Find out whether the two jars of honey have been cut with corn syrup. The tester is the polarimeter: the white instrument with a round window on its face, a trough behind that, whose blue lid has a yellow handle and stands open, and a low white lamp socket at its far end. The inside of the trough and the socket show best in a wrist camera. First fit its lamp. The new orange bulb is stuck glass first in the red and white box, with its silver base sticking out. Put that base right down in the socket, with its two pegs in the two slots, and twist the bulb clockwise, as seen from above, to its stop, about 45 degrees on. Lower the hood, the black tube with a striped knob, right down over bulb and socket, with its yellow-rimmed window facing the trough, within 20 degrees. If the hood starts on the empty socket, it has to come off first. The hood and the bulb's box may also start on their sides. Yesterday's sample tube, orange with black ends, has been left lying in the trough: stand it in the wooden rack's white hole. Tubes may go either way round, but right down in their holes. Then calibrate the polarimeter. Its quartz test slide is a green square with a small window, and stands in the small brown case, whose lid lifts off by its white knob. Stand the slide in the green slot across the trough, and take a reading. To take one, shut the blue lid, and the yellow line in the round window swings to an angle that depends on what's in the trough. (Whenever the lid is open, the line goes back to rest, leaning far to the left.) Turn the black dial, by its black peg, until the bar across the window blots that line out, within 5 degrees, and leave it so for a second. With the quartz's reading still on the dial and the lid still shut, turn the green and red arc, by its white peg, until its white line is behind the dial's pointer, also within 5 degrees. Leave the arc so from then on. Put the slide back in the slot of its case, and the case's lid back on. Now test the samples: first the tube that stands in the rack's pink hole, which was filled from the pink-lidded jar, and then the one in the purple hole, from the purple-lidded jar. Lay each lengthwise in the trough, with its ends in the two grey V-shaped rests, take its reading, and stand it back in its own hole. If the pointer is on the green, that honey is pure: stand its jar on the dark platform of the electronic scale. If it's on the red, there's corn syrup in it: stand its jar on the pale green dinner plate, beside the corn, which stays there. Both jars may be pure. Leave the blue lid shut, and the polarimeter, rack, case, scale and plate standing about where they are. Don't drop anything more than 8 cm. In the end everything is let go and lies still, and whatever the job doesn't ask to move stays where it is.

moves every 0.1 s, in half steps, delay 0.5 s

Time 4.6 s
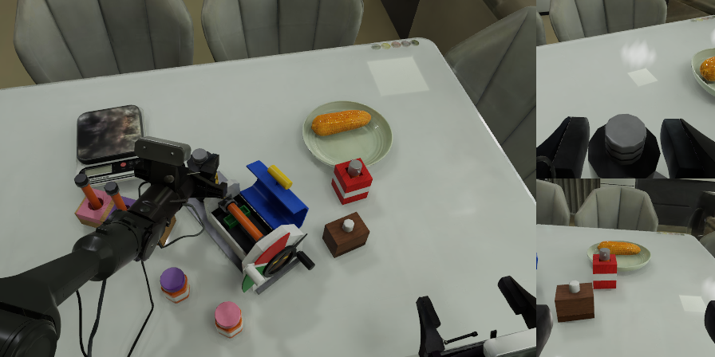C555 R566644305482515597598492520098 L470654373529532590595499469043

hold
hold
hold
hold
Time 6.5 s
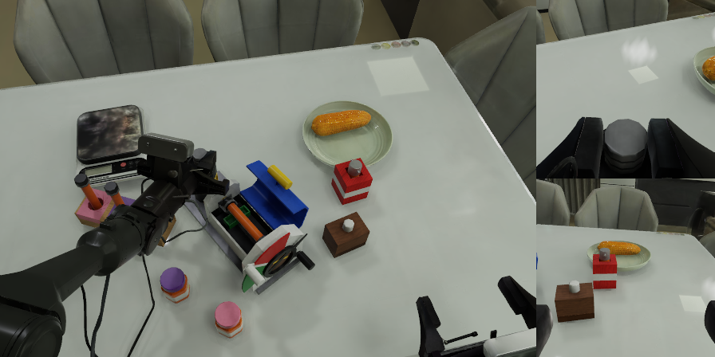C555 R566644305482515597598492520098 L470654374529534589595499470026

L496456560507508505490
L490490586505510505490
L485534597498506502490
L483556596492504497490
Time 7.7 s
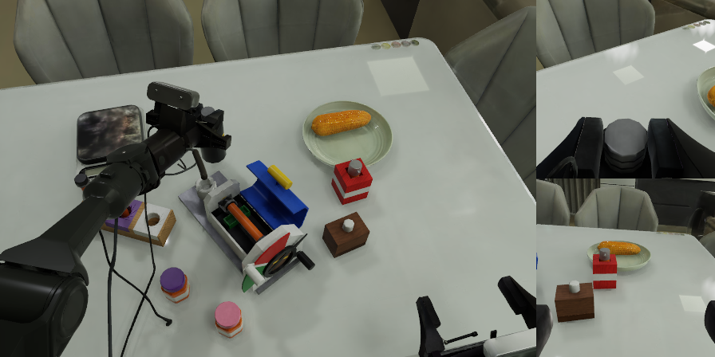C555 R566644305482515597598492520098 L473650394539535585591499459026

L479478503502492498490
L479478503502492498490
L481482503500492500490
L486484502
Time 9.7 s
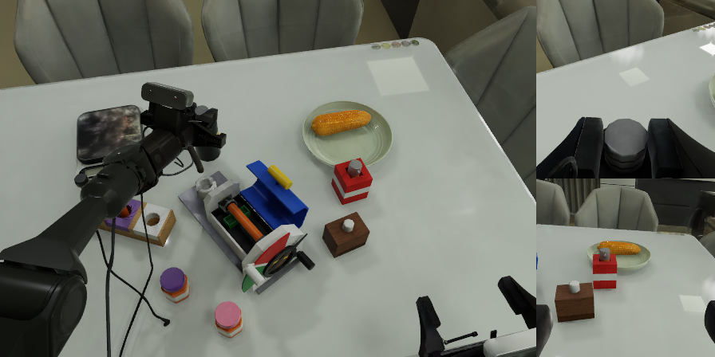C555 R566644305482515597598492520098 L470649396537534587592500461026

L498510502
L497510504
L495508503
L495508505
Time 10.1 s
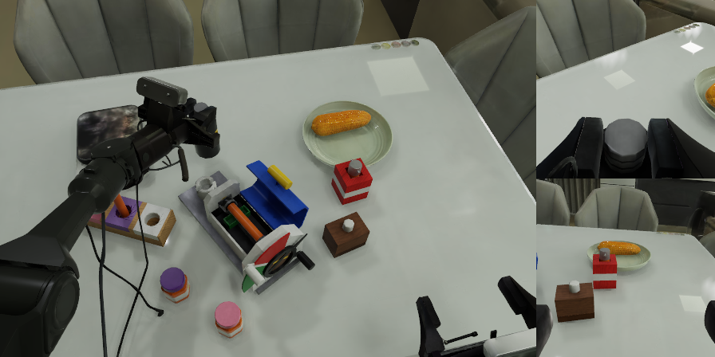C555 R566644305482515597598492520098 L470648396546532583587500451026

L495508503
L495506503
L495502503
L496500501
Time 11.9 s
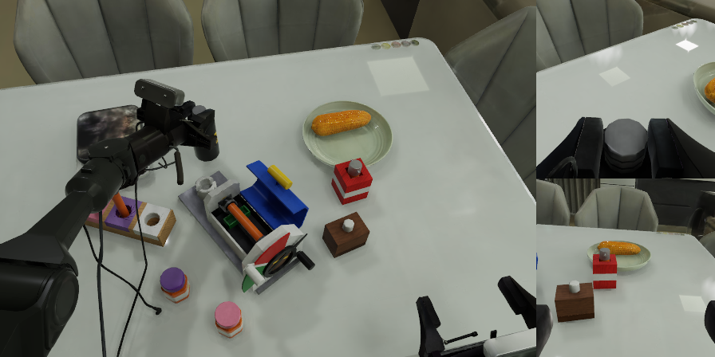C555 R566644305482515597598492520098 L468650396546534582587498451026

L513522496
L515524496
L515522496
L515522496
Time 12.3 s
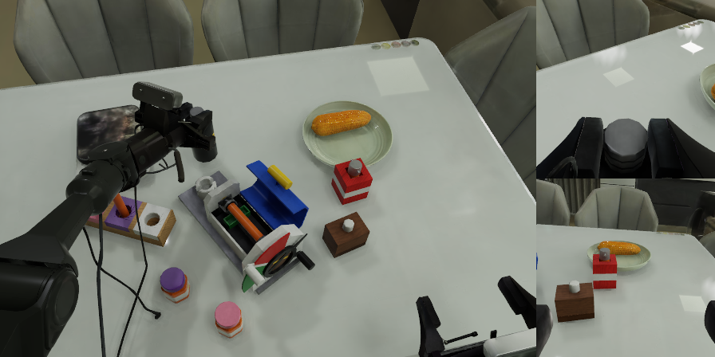C555 R566644305482515597598492520098 L467651396545533583588497453026

L517522495
L517518495
L517512495500506500490
L519508493500506500490
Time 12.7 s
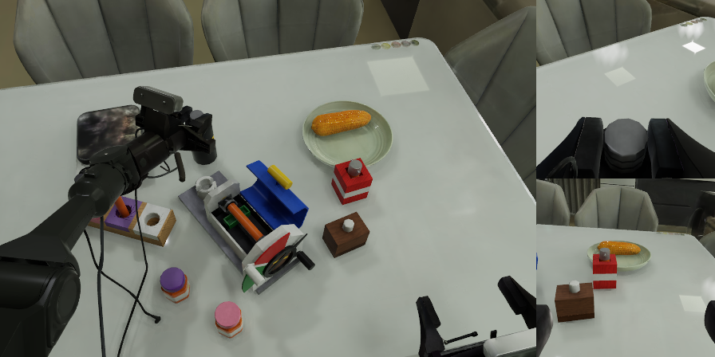C555 R566644305482515597598492520098 L467654396544533583589498454026

L519504493502506500490
L519504493502508500490
L519504493500508500490
L517504495500506498490
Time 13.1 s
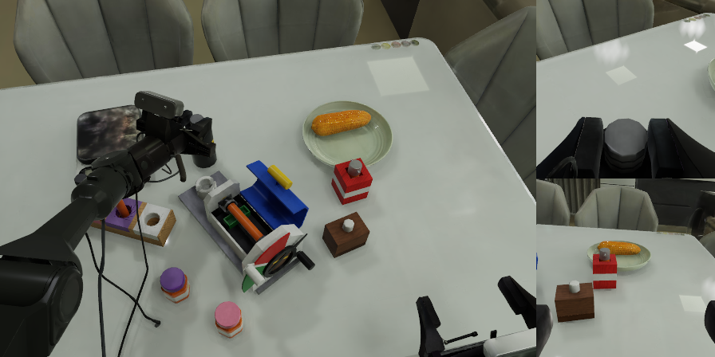C555 R566644305482515597598492520098 L467657397543534584589498455026

L515502494
L511502496
L507502497
hold
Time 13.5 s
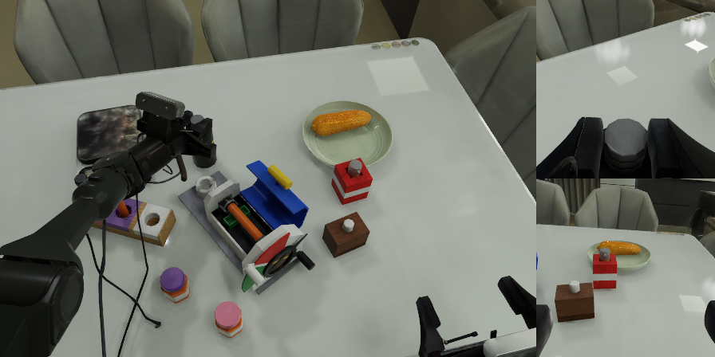C555 R566644305482515597598492520098 L467657397543534584589499454026

hold
hold
L498502500500500500518
L498502500500500500518
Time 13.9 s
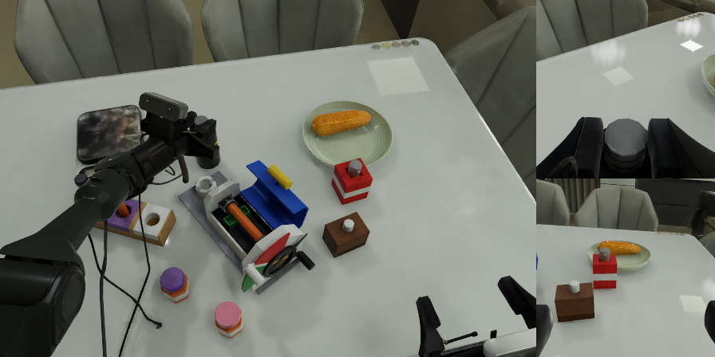C555 R566644305482515597598492520098 L469657396546533583588498452026

L498502500500500500514
hold
hold
hold
hold
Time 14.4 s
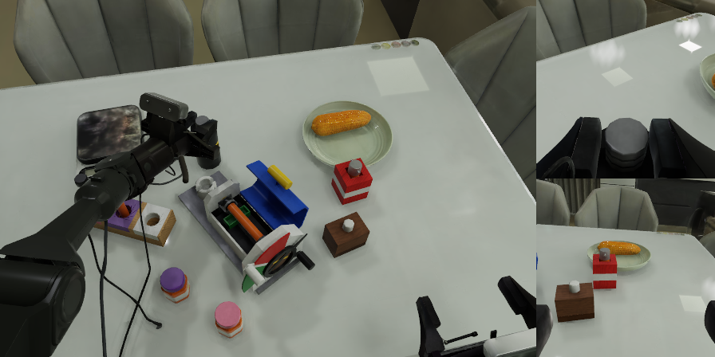C555 R566644305482515597598492520098 L469657396546533583588498452035

R500494500492500499500 L493498493
R498488500482500497500 L489496482
R497480504472500498500 L482488463500502500500
R496470510466500497500 L476480450
R495472519466500497489 L474478457
R492478527468500497489 L476476470
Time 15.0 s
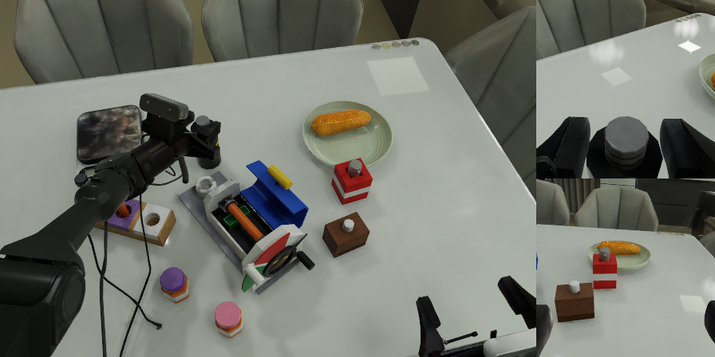C555 R566644305482516597598492520098 L469657396546533582588498452043

R487486543470500499483 L486478484
R485492554471500502487 L493484493
R473502581478502509473 L498488498
R463506604486502514478 L498490500
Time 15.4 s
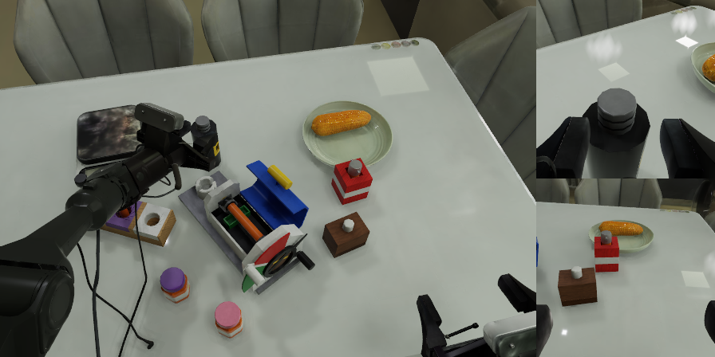C555 R565642306482531593598493521096 L467658389547535581587497451043

R452510624497504520477 L498490500
R446512635505504521486 L498488500
R441514640517508521493 L500490500
R441514642525510518500 L498494500
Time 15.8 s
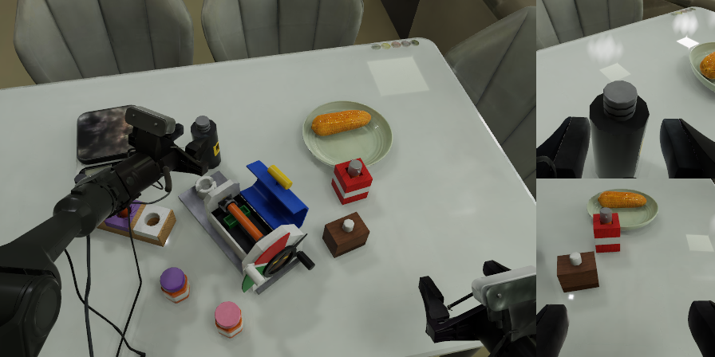C555 R564643312483549585598497521071 L465656386546535582587497451043

R445514639533508509500
R448510637538506500500
R451504620538500492500
R457498603536496488500
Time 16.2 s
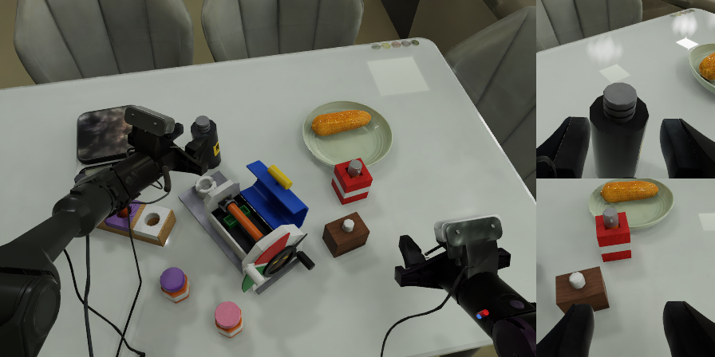C555 R556650330480555581598507519043 L465655386547534582587497451043

R468482576530496491500
R476470559523496496500
R482456538518496501500
R486450524516496503500
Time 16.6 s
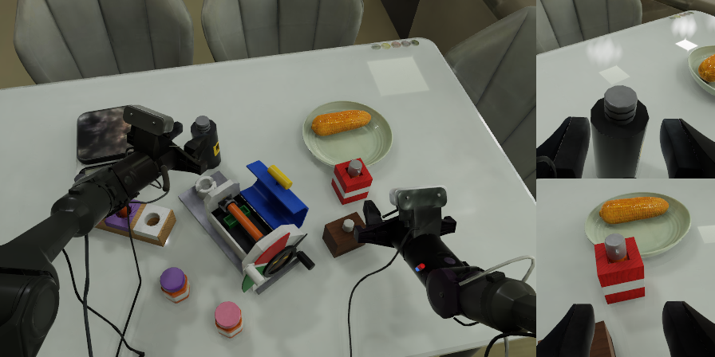C555 R548660351483546587599508515042 L465655386547533582587497451043

R489448517516496503500
R488448514516496503500
R488448514516496503500
R488446514516496503500
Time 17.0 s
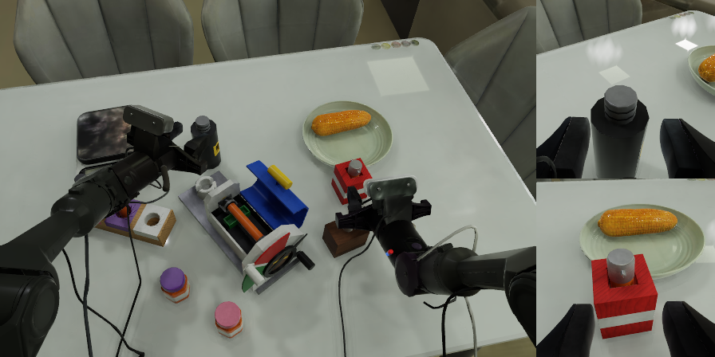C555 R545666362485541590599500516042 L465655386547533582587497451043

R490452511514496502500
R495464507510498502500
R497478504506500501500
R500490500
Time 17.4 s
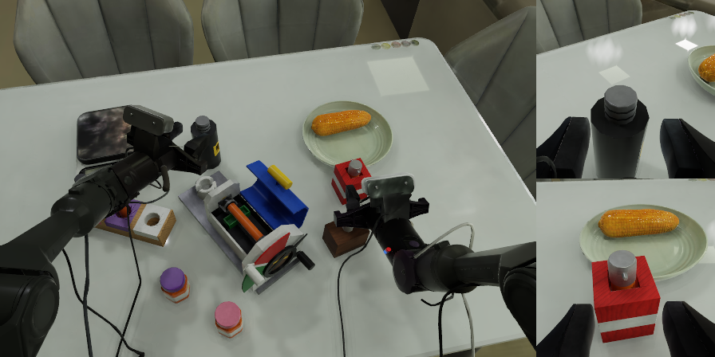C555 R544666363485541590599500517042 L465655386547533582587497451043

hold
hold
hold
hold
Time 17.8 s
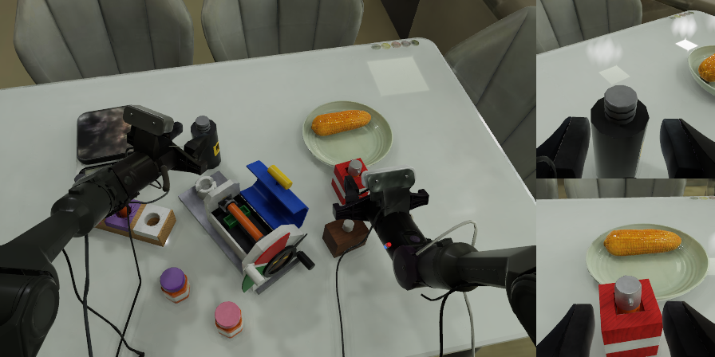C555 R543661365483535592598500518042 L465655386547533582587497451043

R498510510
R497518520
R494528538
R490538547
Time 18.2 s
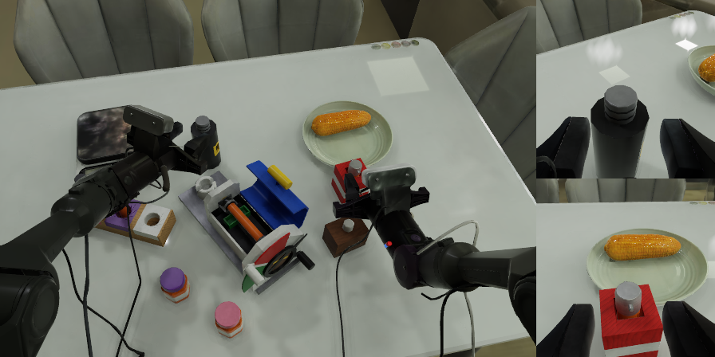C555 R543660365483534592598500518042 L465655386547533582587497451043

R491534543
R496526536
R499516522
R502510512
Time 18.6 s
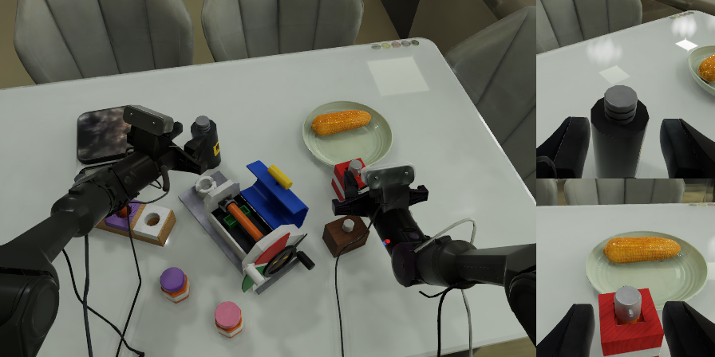C555 R542660367483534593598500518042 L465655386547533582587497451043

R501508504
R504506503
R504506503
R504506503
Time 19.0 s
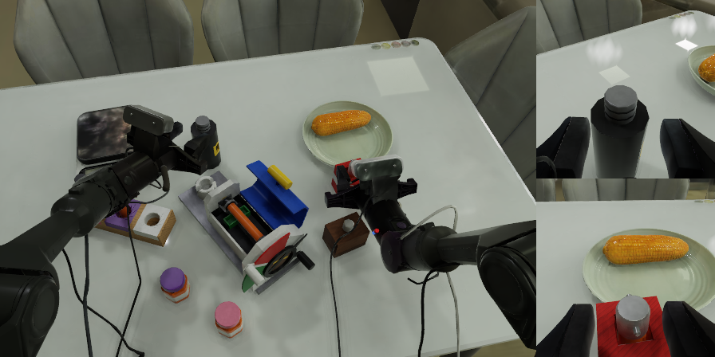C555 R541665374483534593598499518042 L465655386547533582587497451043

R502506502
R500504500
hold
hold
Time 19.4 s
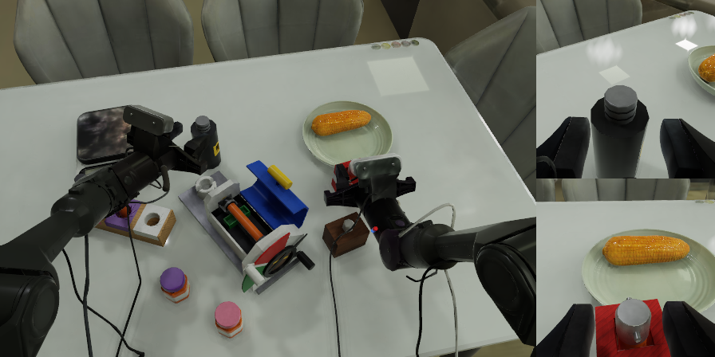C555 R541665374483534593598499518042 L465655386547533582587497451043

hold
R501506508
R499510516
R500508514
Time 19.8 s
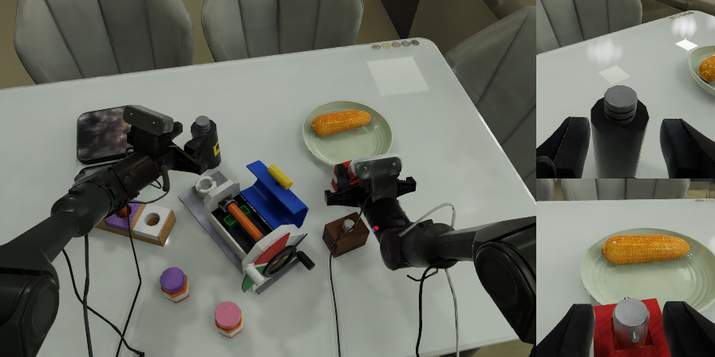C555 R541666374483534592598500518042 L465655386547533582587497451043

R501506506
R500502502500500502460
R500500500500500502460
R500500500500500502473
R500500500500500500477
R500500500500500500477
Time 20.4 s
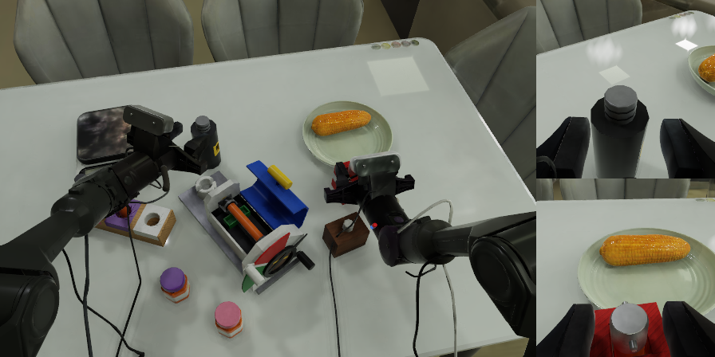C555 R541667376483534592598500518042 L465655386547533582587497451043

R500498500500500500477
R500484500 L507494495495494495500
R498468500 L514490490491488491500
R498444500 L530474478479472476500
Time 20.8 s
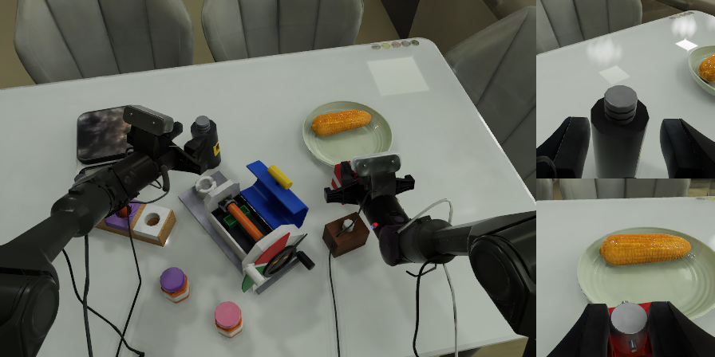C555 R541667376483535592598501518024 L465655386547533582587497451043

R500422502 L546464465471460465500
R499410504 L561452449460450447500
R501410504 L564446439452446436500
R500408500504502503490 L559448434445446428500
R498404498505502507490 L554452430439450423500
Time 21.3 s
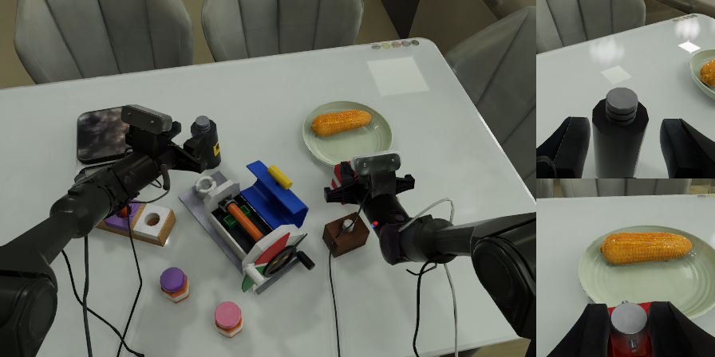C555 R541666376483536592598501518024 L465653385544534583589494455043

R490414484503508535490 L552458427435458423500
R480426473498512561490 L555458424432466420500
R470448461493518592490 L562460415426476419500
R463466450491518610490 L567462411423484421500
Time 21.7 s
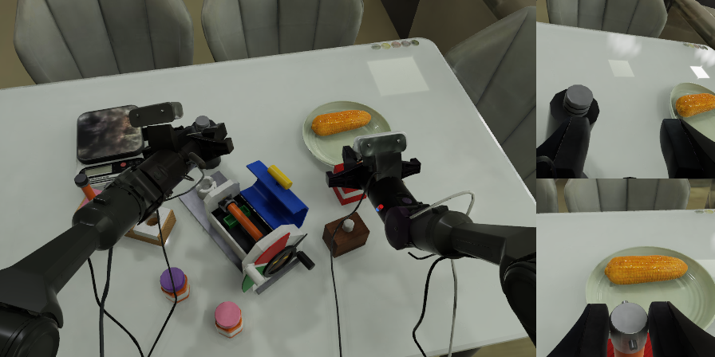C555 R540654377482536592598501519024 L474643377530541586591461487043

R460484445487518619490 L576468407419494424500
R462486445487516621490 L582474406418502428500
R458488443487512621490 L581490422428510444500
R457490440485508621490 L575504439438512456500
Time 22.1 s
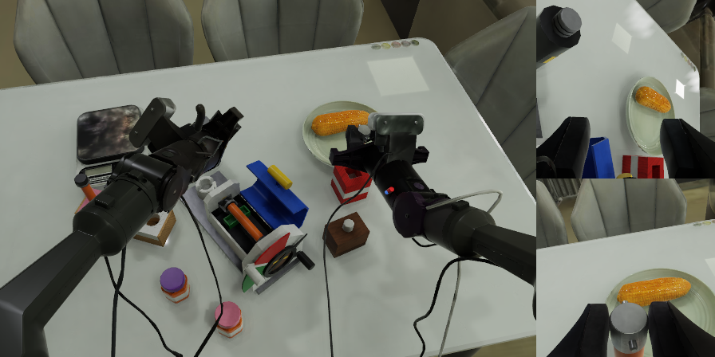C555 R539641375481531593597521513024 L482634365530558576561427532043

R455494438481502619490 L558522469460510473500
R456498434479496616490 L542540490474506488500
R459500441480492598490 L524542500482504497500
R464500448483492582490 L514536500486502500500
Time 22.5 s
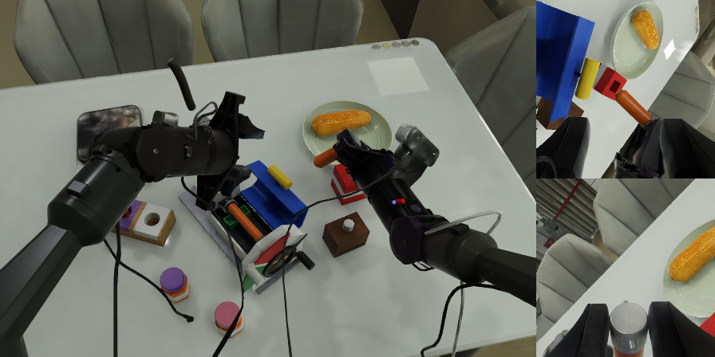C555 R534639367475525594564577496024 L495625350555567551525429566043

R472498461489492557490 L513530496488504500500
R480496471494494540490 L511526496490504500500
R489496482497496520490 L511528496489504502500
R492498489501496508490 L511528496489504502500
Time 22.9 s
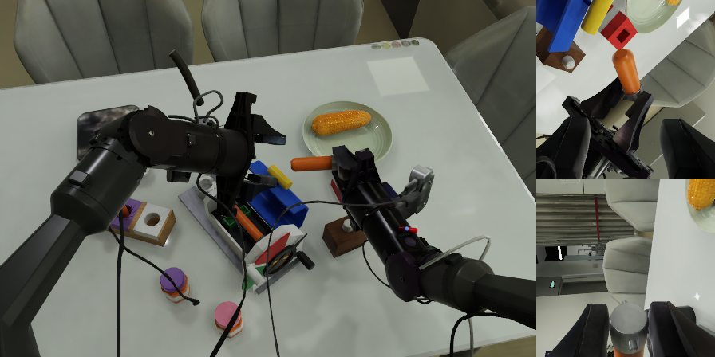C555 R527640357466517593502598483024 L503623345567564538516438577043

R495498493 L509524495491502503500
R495500493 L507516495494502501500
R495500493 L503506494
R497500493 L501502496
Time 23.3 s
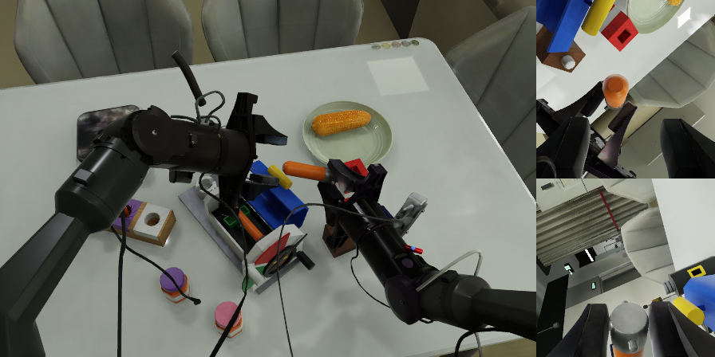C555 R523640352460512591470592475024 L503624345567564537516439577043

R497500495
R496500497
hold
hold
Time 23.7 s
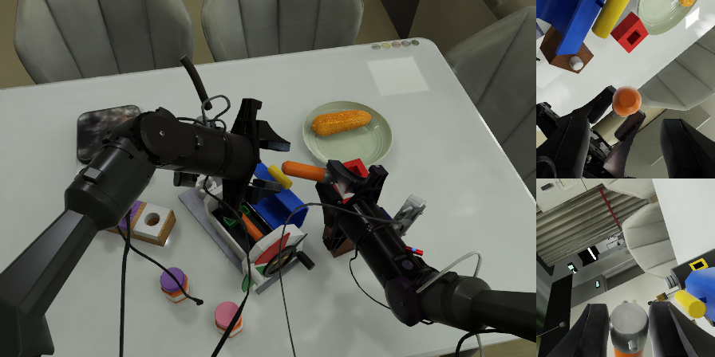C555 R523639351459511591467591474024 L504627345567566534517442580043

hold
hold
L509508506
L519516509500502502500
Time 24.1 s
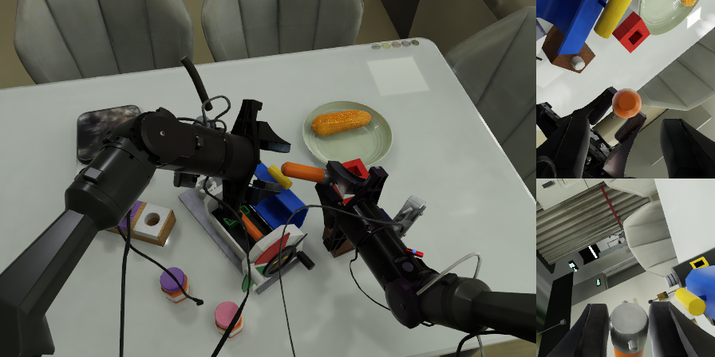C555 R523639351459510591467591475024 L504627345567566534517442580043

L533530519
L544540527501500504500
L536536526
L527526522
L511508518
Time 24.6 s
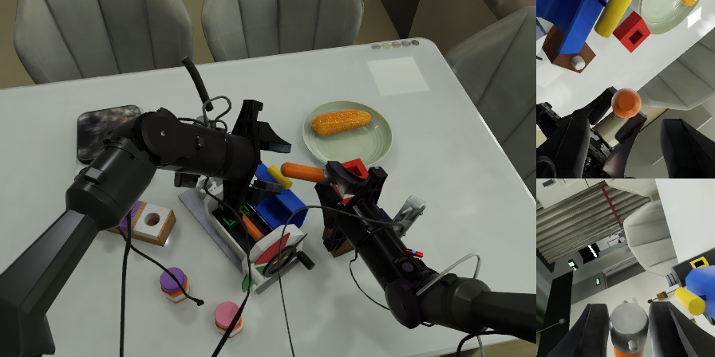C555 R523639351459510591468591475024 L505628345567567533518443580043

L502496514
L498490510
L496490510
L496490510
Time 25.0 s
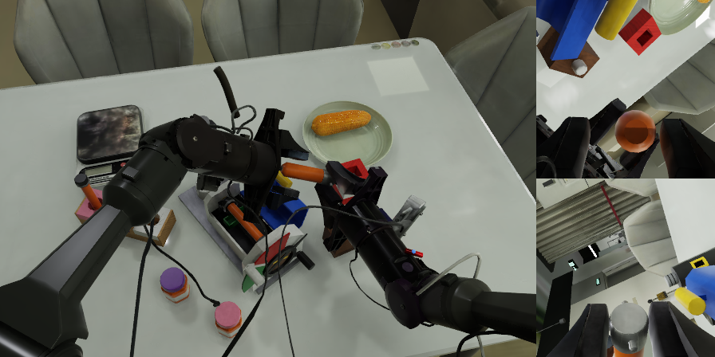C555 R523639351459510591468591475024 L512635347566569530520445581043

L496490510
L497492508
L499494504
L500496502
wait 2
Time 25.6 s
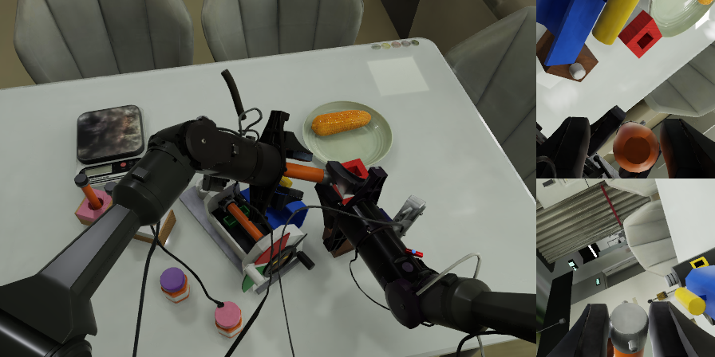C555 R523639351459510591468591475024 L513636348566568531520444581043

hold
L500498500500500500460
L500498500500500500460
L500498500500500500473
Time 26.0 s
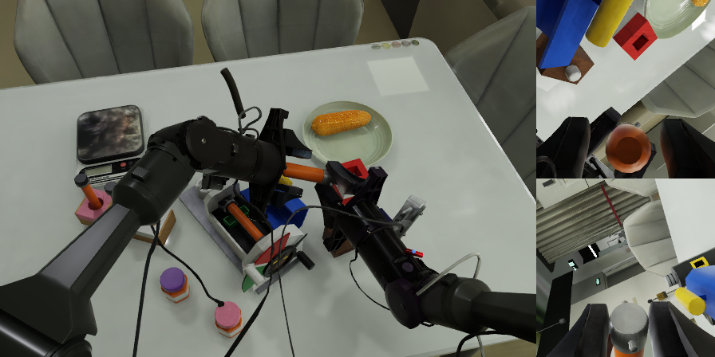C555 R523639351459510591468591475024 L513636349565568533519443580043

L500498500500502500479
L500498500500500500479
L500500500500500500479
hold
hold
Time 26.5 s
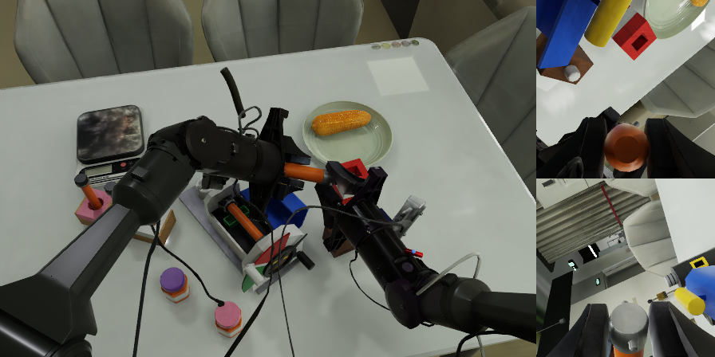C555 R523639351459510591468591475024 L513636349565568533519443580022

hold
hold
R500502500500500500519
R500502500500500500519
R500502500500500500515
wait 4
R506500487 L489498502505504505490
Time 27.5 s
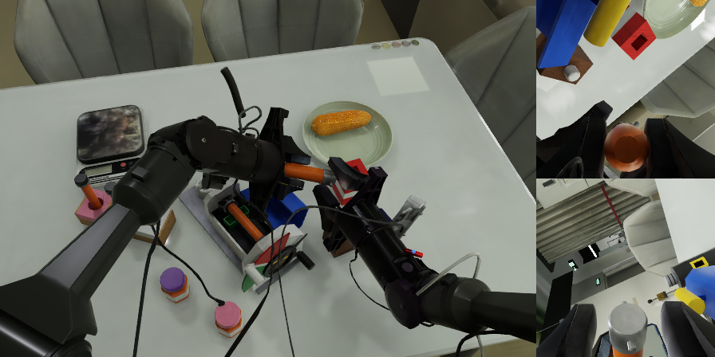C555 R523639351459510591468591475041 L513636349565568533519443580022

R512500474 L479496507510508512490
R522498449498500498500 L450490518526520528490
R531490432 L424484530537528544490
R539492431504500485500 L393486546548538564490
R543498436507500471500 L374490553554544578490
R539504460516496440500 L371510560553548589490
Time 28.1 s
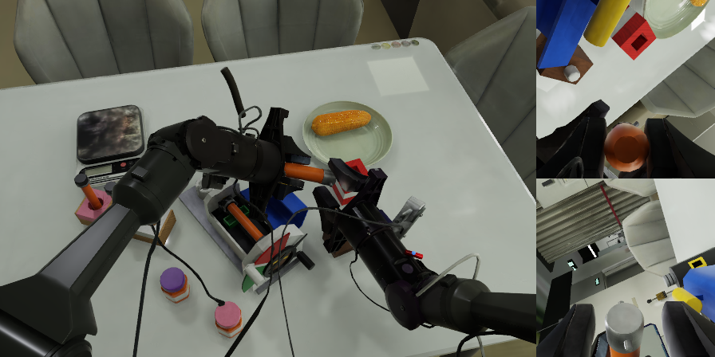C555 R523640350458511590469592475041 L513636349565568533520442579022

R536512479521492416500 L374526567550548595490
R529516497526488399500 L379546572545548600490
R527516506527484391500 L384558577541550602490
R524516512526480389500 L400580571530546594490
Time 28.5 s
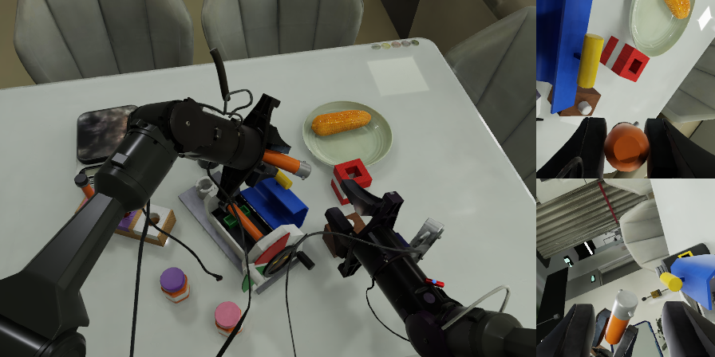C555 R527639339457511590474593476041 L501632354554575537548436560022

R523510518528478389500 L413596563521542586490
R523508520528476389500 L442594547515528559490
R523506520527474391500 L463590531510516538490
R523506518525472395500 L477562519509508520490
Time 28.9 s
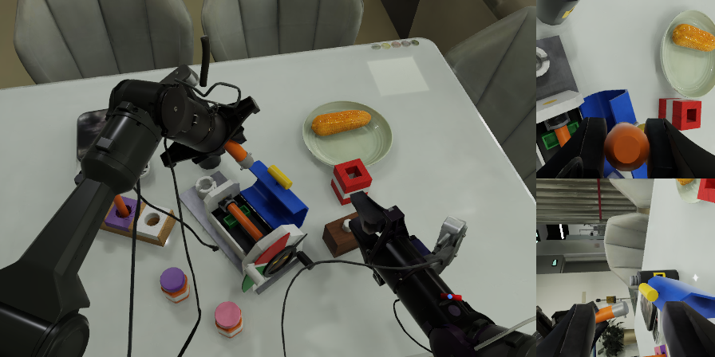C555 R533640335459519589526596491041 L481638365524585547591463520022

R523506518522472400500 L483538516508504513490
R522504516517476416500 L484512514509502509490
R520502513513480429500 L484498512509502509490
R517502511508486451500 L484494510507502509490
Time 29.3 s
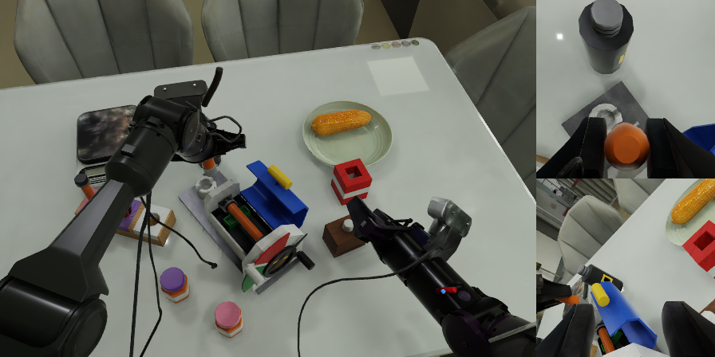C555 R536641337460529587572568510041 L472652371506587549600493501022

R515500508505492468500 L485494508507502509490
R511500506500498486500 L485492508507502509490
R507498505 L485492508507502509490
R507498505 L489492506505500507490
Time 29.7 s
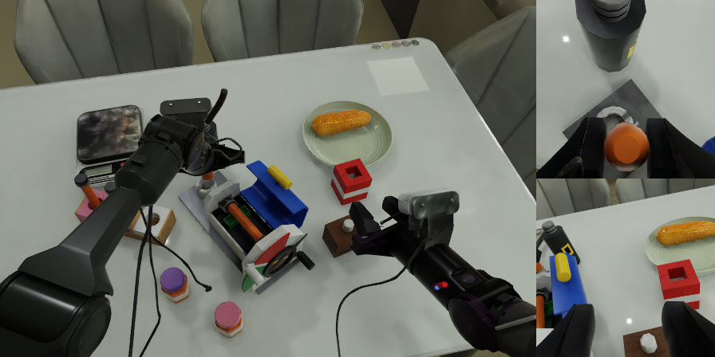C555 R539642339463539584593519532041 L471660372504587550600496499022

R507496505 L493492505
R507496505 L495494503
R505498505 L498494502
L500494500
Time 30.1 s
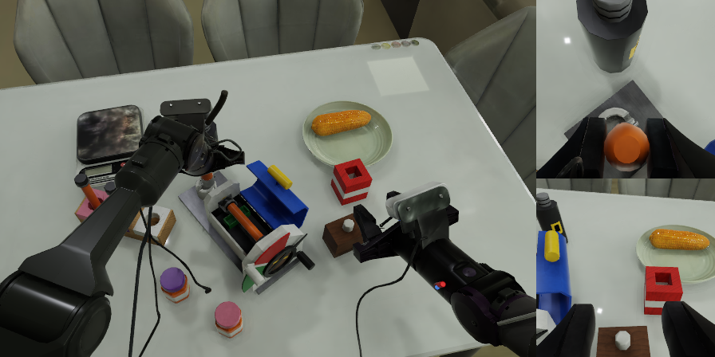C555 R540643339464542583592500539041 L471660372503586551600497498022

L500496500
L500496500
hold
hold
